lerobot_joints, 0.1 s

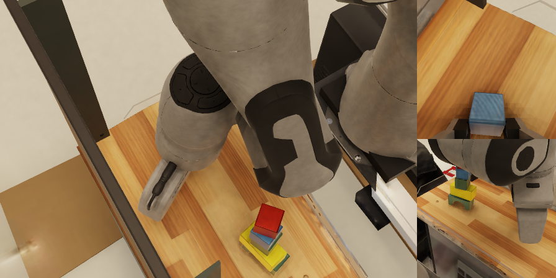R joints 1 27 -12 -167 1 199 93, 301 -86 19, 8 -12 -99, -85 -52 0, 30. Camera 432 216 851, -20 -35 -91, -87 50 0
{"j1.pos": 1.4, "j2.pos": 27.3, "j3.pos": -11.9, "j4.pos": -167.2, "j5.pos": 1.3, "j6.pos": 199.2, "j7.pos": 93.0, "grip.pos": 38}

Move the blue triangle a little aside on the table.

{"j1.pos": 1.7, "j2.pos": 18.4, "j3.pos": -15.0, "j4.pos": -172.6, "j5.pos": 1.7, "j6.pos": 195.8, "j7.pos": 91.2, "grip.pos": 35}
